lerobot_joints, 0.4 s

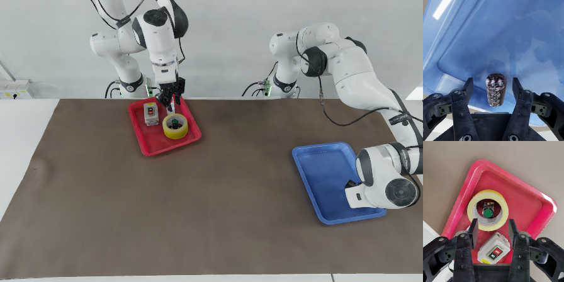R joints 12 -23 21 -139 10 122 -23, 359 -146 186, 4 6 -100, 78 -62 0, 45. L joints -3 51 7 -61 13 93 43, 663 570 15, -37 30 -88, -63 -77 1, 63. Camera 1043 -24 889, -59 3 -81, 2 100 2
{"right_j1.pos": 12.3, "right_j2.pos": -23.4, "right_j3.pos": 20.9, "right_j4.pos": -138.8, "right_j5.pos": 10.3, "right_j6.pos": 121.7, "right_j7.pos": -23.4, "right_grip.pos": 51, "left_j1.pos": -2.7, "left_j2.pos": 50.7, "left_j3.pos": 6.9, "left_j4.pos": -61.2, "left_j5.pos": 13.1, "left_j6.pos": 92.6, "left_j7.pos": 42.7, "left_grip.pos": 70}

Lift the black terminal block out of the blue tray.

{"right_j1.pos": 16.2, "right_j2.pos": -12.5, "right_j3.pos": 15.0, "right_j4.pos": -131.7, "right_j5.pos": 22.4, "right_j6.pos": 134.0, "right_j7.pos": -47.6, "right_grip.pos": 63, "left_j1.pos": -2.7, "left_j2.pos": 49.7, "left_j3.pos": 6.9, "left_j4.pos": -62.7, "left_j5.pos": 13.2, "left_j6.pos": 93.1, "left_j7.pos": 42.6, "left_grip.pos": 67}
